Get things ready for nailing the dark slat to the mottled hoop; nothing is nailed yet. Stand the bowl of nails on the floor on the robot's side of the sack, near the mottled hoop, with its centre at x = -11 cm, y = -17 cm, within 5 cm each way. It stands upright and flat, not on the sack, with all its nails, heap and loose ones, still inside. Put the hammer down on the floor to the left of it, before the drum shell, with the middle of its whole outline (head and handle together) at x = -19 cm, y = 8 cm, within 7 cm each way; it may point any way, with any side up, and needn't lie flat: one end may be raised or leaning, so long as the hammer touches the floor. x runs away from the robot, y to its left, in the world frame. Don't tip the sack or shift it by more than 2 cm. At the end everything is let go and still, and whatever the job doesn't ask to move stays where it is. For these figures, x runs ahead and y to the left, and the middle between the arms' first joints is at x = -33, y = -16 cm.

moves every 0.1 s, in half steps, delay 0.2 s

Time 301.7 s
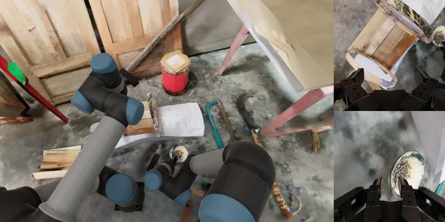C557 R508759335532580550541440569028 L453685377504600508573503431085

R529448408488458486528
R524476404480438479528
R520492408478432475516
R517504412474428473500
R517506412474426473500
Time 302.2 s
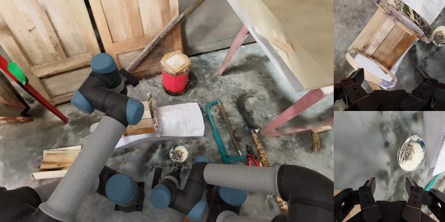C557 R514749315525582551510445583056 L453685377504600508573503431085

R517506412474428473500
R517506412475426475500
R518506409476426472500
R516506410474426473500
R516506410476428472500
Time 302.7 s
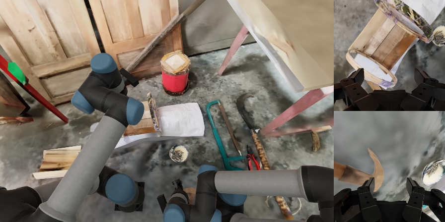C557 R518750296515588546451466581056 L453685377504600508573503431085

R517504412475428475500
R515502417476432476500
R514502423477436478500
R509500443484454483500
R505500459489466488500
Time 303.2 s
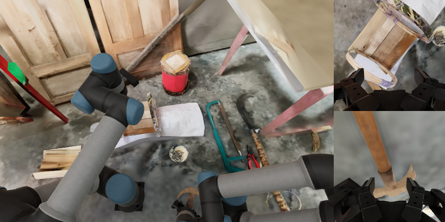C557 R522751276511593535411493546056 L453685377504600508573503431085

R501500481495486494500
R500500491497492499500
hold
hold
hold
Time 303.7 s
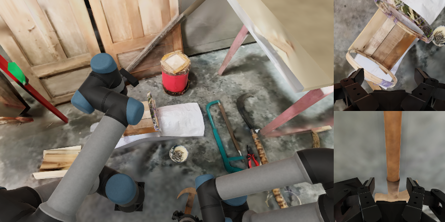C557 R523752271511594533405500532056 L453685377504600508573503431085

hold
R496512502
R496524505
R497544508
R498552510499498498500
R499552512
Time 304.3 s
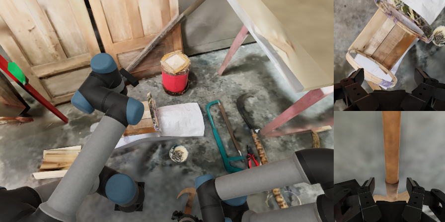C557 R522755272510594532405499532056 L453685377504600508573503431085

R502544512
R505536513
R507534512
R504520507502500499460
R502508504502500499460
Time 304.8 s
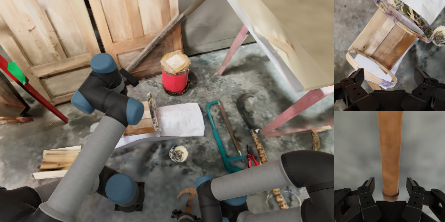C557 R522765274511594532405500531056 L453685377504600508573503431085

R501498502500500500460
R501496502500500500460
R501496502500500500472
R501496502500500500471
R498486496500500500471
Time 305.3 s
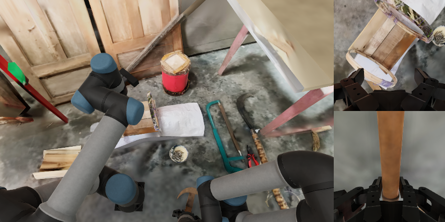C557 R523766275511594533405500531029 L453685377504600508573503431085

R498476492
R493456483
R492446480
R490446481
R493458486
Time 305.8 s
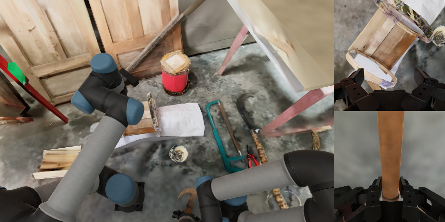C557 R522759272512594533405501531029 L453685377504600508573503431085

R495478494
R496490497
hold
hold
R483498502501508502490
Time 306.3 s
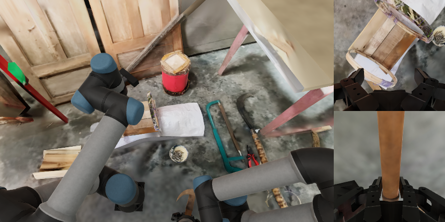C557 R521754271511594533405501531029 L453685377504600508573503431085

R469498505501514502490
R452498503501534502490
R446498501500546500490
R459498490500566500490
R478500484500574500490
R500500475501582502490
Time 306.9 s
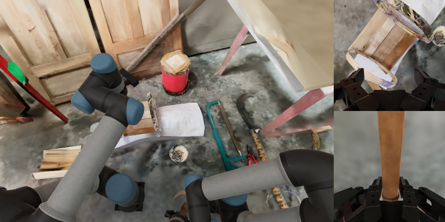C557 R513754271520594529416501555029 L453685377504600508573503431085

R511500474501582502490
R523498474500582500490
R527498479500582500490
R528498485500582500490
R528500490501582502490
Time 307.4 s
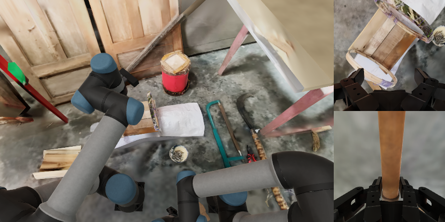C557 R516754265533594511466500594029 L453685377504600508573503431085

R525500505500582500490
R520500517500582500490
R504500550500582500490
R491500573500582500490
R465500609500564500490
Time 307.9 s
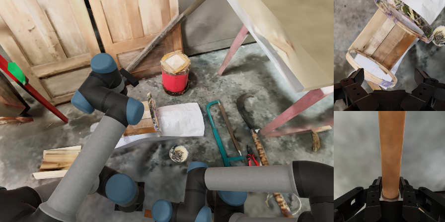C557 R520754267533594490530500596029 L453685377504600508573503431085

R447500623500546500490
R427500633500518500490
R421500629
R413500627500488500490
R407500624500480500490
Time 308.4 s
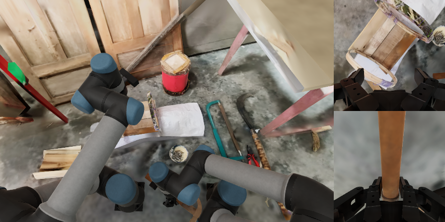C557 R508754294528594480558500581029 L453685377504600508573503431085

R399500618500464500490
R395500614500458500490
R391500602500448500490
R391500593500444500490
R401518570500444500490
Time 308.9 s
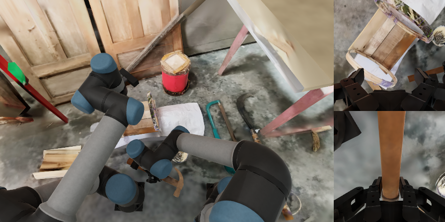C557 R486754320532594488535500594029 L453685377504600508573503431085

R415536554501448502490
R443548530501464502490
R461548520500476500490
R484538508500490500490
R491530505
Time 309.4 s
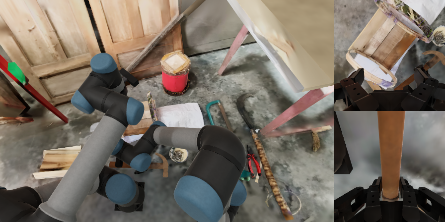C557 R469761331534594499501500600029 L453685377504600508573503431085

R498514501500500500521
R498506501500500500521
R500500500500500500521
R500500500500500500516
hold
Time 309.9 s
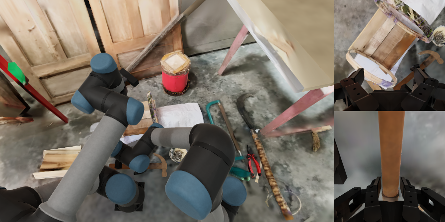C557 R468765332534594500499500600047 L453685377504600508573503431085

hold
hold
hold
R500488500
R500474500
R508446498500500500535
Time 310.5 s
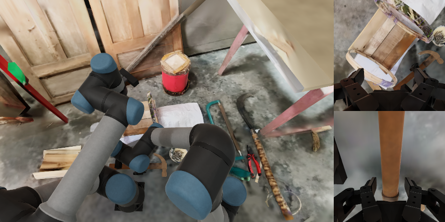C557 R468765332534594500499500600050 L453685377504600508573503431085

R514428497500500500535
R545416490501500502535
R569416484501500502522
R580426481503500501510
R574436482
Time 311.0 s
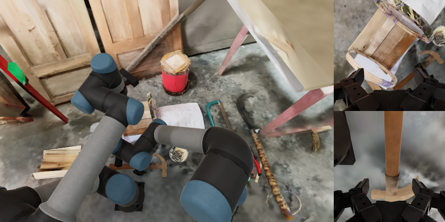C557 R475750330534594500499500600085 L453685377504600508573503431085

R554456487
R541468492
R519484497
R510494497
hold
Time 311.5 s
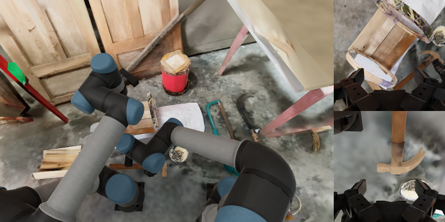C557 R486740327534594501499499600085 L453685377504600508573503431085

hold
hold
hold
hold
hold
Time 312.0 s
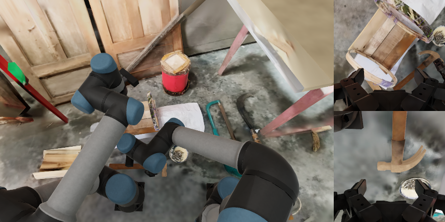C557 R486740327534594501499499600085 L453685377504600508573503431085

hold
hold
hold
hold
hold
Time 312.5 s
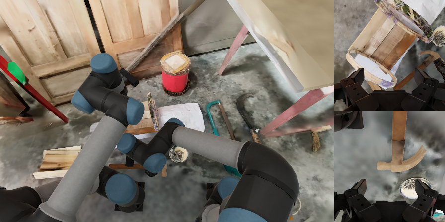C557 R486740327534594501499499600085 L453685377504600508573503431085

hold
hold
hold
hold
hold
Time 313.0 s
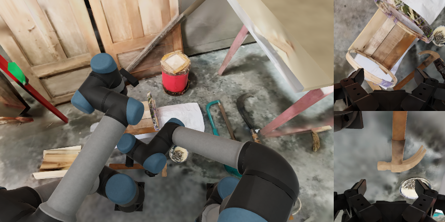C557 R486740327534594501499499600085 L453685377504600508573503431085

done
